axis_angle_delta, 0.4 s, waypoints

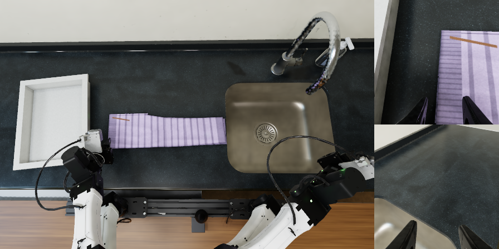R 163 -493 223, 52 -78 -35, -83 -55 -1, 33. L 238 320 65, 74 4 -68, 1 -100 -6, 34. Camera 93 -20 915, 24 3 -97, 1 -100 -3

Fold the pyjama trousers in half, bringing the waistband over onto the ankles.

right position: 0.0 0.0 0.0; gripper: 3.4
left position: 1.3 0.3 -4.6; rotation: 0.78 0.59 0.19 5.9; gripper: 3.4
